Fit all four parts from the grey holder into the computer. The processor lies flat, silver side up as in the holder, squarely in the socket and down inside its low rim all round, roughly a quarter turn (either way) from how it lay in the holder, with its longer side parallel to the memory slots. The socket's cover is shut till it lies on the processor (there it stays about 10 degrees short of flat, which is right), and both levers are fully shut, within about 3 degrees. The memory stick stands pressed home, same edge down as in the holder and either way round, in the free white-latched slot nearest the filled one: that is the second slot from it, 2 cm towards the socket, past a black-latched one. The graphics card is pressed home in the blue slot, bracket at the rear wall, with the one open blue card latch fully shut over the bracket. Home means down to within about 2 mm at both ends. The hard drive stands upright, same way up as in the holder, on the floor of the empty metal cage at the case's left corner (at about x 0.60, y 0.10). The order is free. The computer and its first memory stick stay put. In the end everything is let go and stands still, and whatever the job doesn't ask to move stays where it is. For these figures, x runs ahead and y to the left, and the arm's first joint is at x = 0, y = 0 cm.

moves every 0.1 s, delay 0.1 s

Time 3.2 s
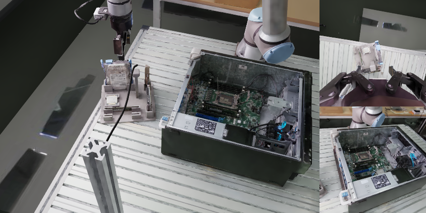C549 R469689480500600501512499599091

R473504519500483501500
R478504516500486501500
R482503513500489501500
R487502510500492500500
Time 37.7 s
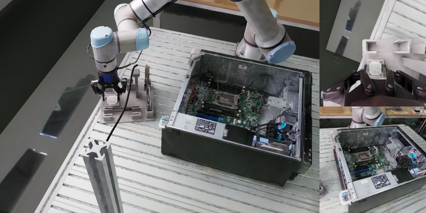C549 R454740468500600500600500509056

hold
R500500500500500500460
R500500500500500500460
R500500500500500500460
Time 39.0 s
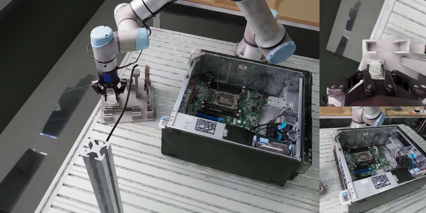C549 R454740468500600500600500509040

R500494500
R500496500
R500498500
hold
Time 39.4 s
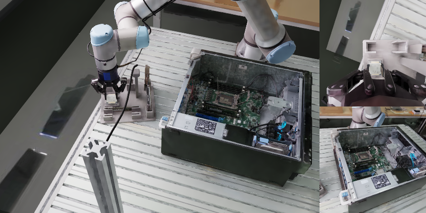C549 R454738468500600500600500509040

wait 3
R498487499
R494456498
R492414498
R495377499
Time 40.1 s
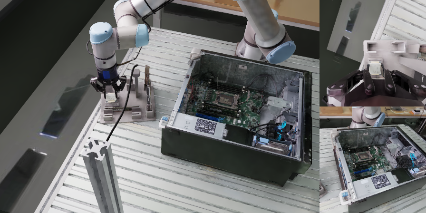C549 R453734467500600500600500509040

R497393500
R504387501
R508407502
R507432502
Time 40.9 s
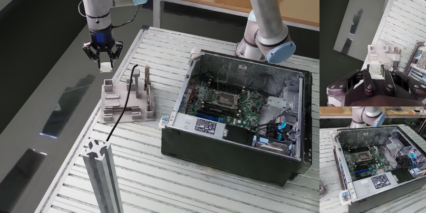C549 R454694468500600500600500509040

hold
hold
hold
R500502500
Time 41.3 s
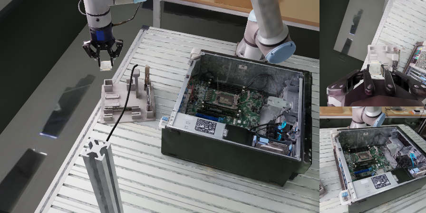C549 R454693468500600500600500509040

R500502500
R500502500
R500502500
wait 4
R505499497500498500490
R522494491500493500490
R547486482500486500490
R579477473500477500490
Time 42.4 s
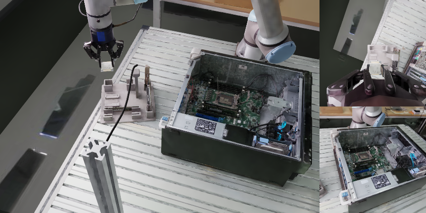C549 R455694467500600500599500510040

R611471468500469500490
R595476474500473500490
R616477476500468500490
R635481480500462500490
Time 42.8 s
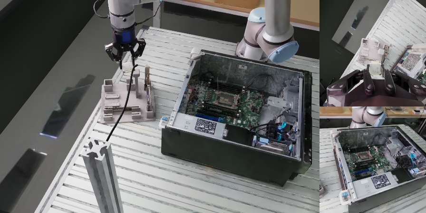C549 R477688460500600500595500531040

R611486486500469500490
R631490491500463500490
R644498500500460500490
R617500502500467500490
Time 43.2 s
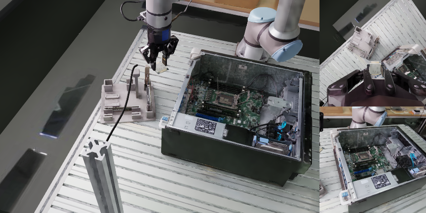C549 R506684456501600500582500557040

R628507510500463501490
R630515518500462501490
R603514516500470501490
R604519521500469500490
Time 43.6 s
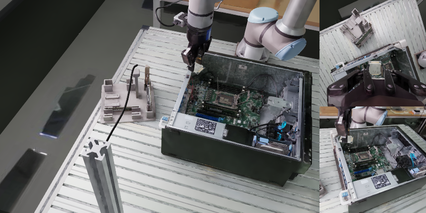C549 R537685458500600500562500579040

R596523524500470500490
R588524525500472500490
R570521522500477500490
R547515516500484500490
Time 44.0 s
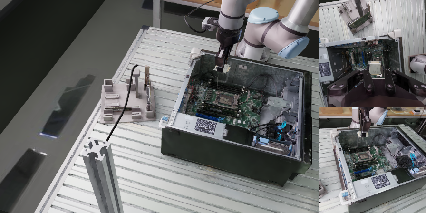C549 R560690463501600500540500592040

R528509510500491500490
R514504505500495500490
R507502502
R503500501
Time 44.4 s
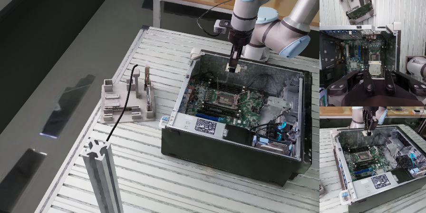C549 R569693466501600500531500595040

hold
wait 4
R498508499
R495530497
R493559496
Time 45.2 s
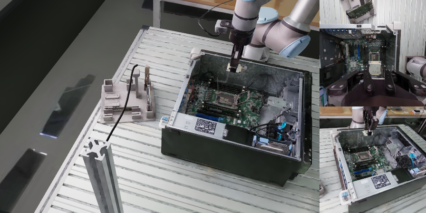C549 R570694466501600500530500595040

R494587498
R498602502
R504602507
R507585509
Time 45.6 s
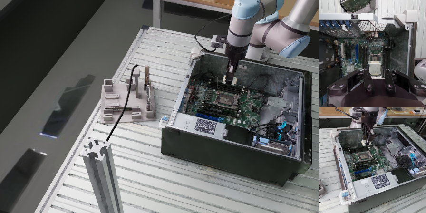C549 R568711465501600500530500595040

R507558508
R505535506
R503518504
R501509502
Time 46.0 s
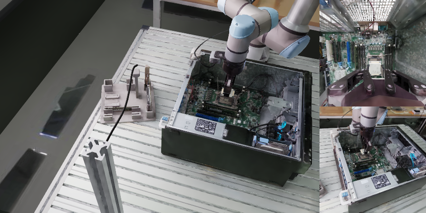C549 R570728467501600500530500595040

R500504501
R500502500
hold
hold
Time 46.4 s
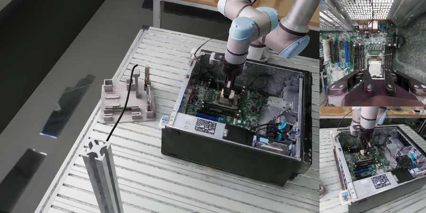C549 R570729467501600500530500595040

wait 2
R500502500
R500505500
R500508500
R500510500
R500510500
R500508500
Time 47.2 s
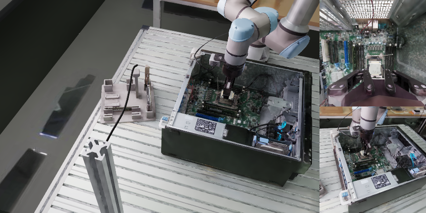C549 R570731467501600500530500595040

R500508500
R500507500
R500507500
R501507500
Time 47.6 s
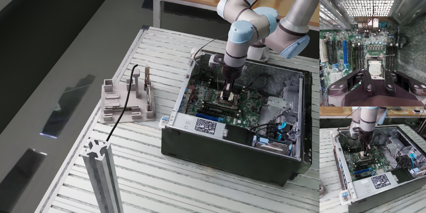C549 R570733467501600500530500595040

R501507500
R501507500
R501506500
R500505500
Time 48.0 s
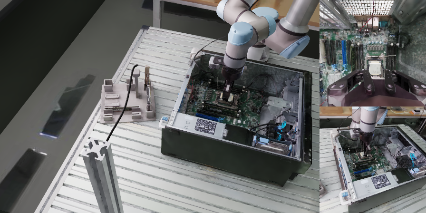C549 R570734467501600500530500595040

R500505500
R500505500
R500505500
R501505500
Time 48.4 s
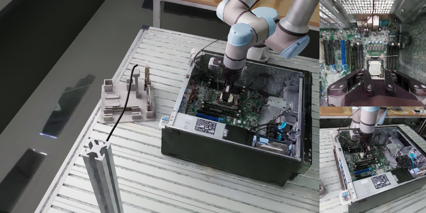C549 R570735467501600500530500595040

R501504501
R501504501
R501504501
R500504500
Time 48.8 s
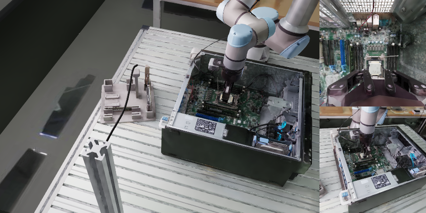C549 R570736467501600500530500595040

R500504500
R500503500
R500503500
hold
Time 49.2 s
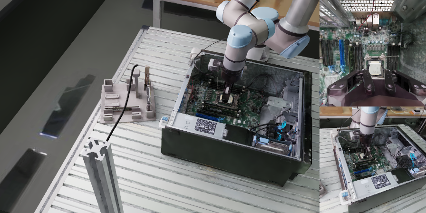C549 R570737467501600500530500595040

hold
hold
hold
hold
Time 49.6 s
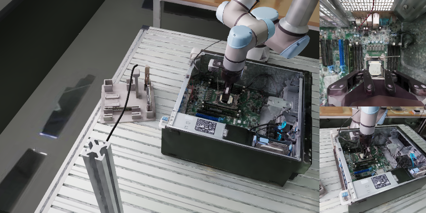C549 R570738467500600500530500595040

hold
R500499500496500501514
R500498500492500502500
R500496501493500502500
R501495502494500502500
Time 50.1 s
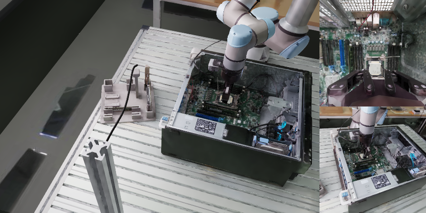C549 R570737467500600498530502595040

R501492503497500501500
R500487501497500501490
R500482501498500501488
R501480503499500500488
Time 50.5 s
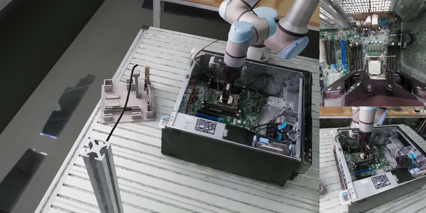C549 R570736468499600494530506595054

R500478502500500500488
R499476500502500500460
R499475498504500499460
R498475496506500499460
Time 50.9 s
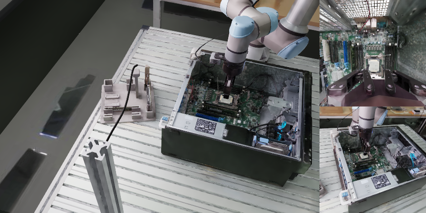C549 R570731469499600494530506595042

R498476495507500498460
R498481496505500499467
R499487497504500499482
R499492498
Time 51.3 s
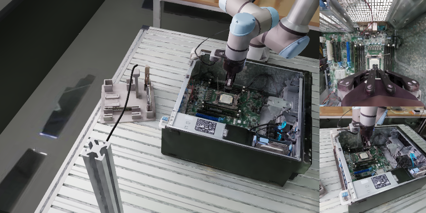C549 R570726468500600499530501595003

R500496499
R500497499
hold
hold
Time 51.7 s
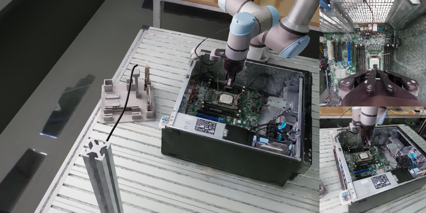C549 R570725467501600500530499595000

hold
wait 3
R507500497
R525498489
R549496481
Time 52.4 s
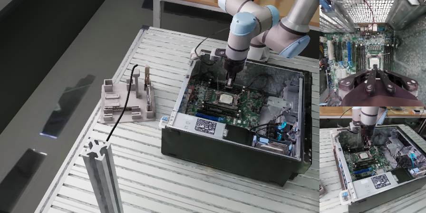C549 R570724467501600501530499595000

R571495476
R582494477
R574495482500500501500
R554496489
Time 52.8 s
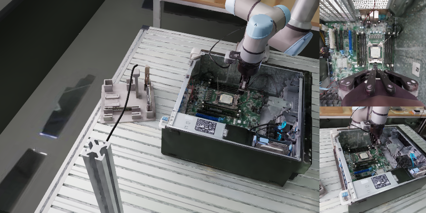C549 R584723462500600500530499595000

R534498495
R518499498
R509500500
R505501500
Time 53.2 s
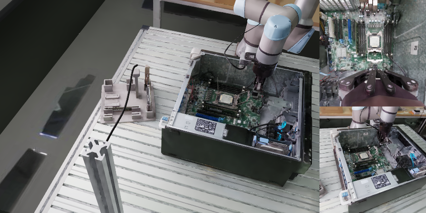C549 R595722460500600500530500595000

R502501501
hold
hold
hold
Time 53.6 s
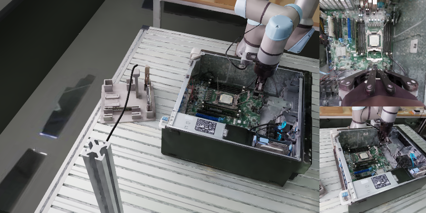C549 R595723460500600501530500595000

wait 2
R498506500
R497511500
R497514500
R492512502
R488507504
R483503505
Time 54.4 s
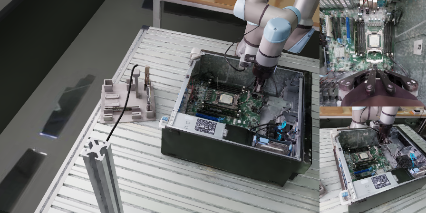C549 R594725460500600500530500595000

R481500506
R479497507
R479495507
R478494507
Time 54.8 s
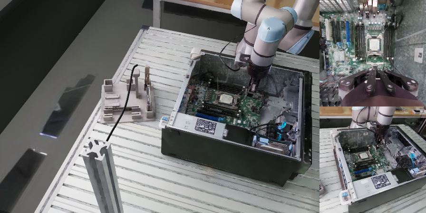C549 R590725461500600500530500595000

R480493506
R480493505
R479493505
R478494506
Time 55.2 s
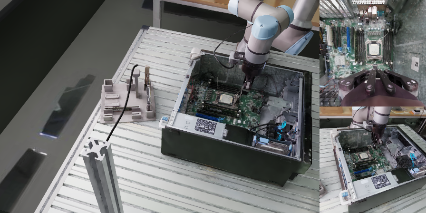C549 R585724463500600501530499595000

R477494506
R481495505
R481498505
R481502505
